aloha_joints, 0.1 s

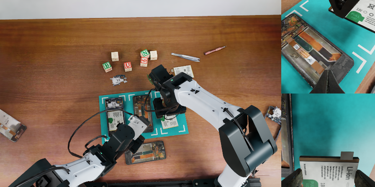R joints 31 107 71 -55 0 22, 277 -76 59, -3 -1 -100, 18 -98 0, 60. L joints -47 80 13 27 -3 -1, 220 29 47, 55 -53 -65, -69 -73 1, 0. Camera 37 46 907, 35 -3 -94, -3 -100 1
[-0.813, 1.398, 0.229, 0.473, -0.044, -0.022, 0.00, 0.547, 1.863, 1.242, -0.963, -0.001, 0.378, 0.65]

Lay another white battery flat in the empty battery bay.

[-0.816, 1.533, 0.228, 0.580, -0.041, -0.018, 0.00, 0.639, 1.954, 1.403, -1.000, 0.010, 0.540, 0.57]
